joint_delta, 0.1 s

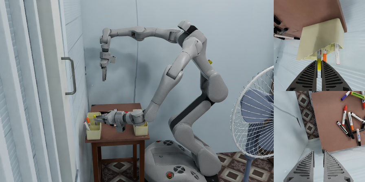R joints 49 -26 -123 -26 -14 78 43, 619 -297 228, 8 4 -100, 21 98 6, 32. L joints -20 54 138 -64 68 47 33, 666 268 132, 77 -59 -25, 57 81 -13, 13. Camera 559 1782 870, -10 -93 -34, -99 11 0

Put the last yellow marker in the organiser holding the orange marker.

R500500500500500500500499 L513494494517492501514520
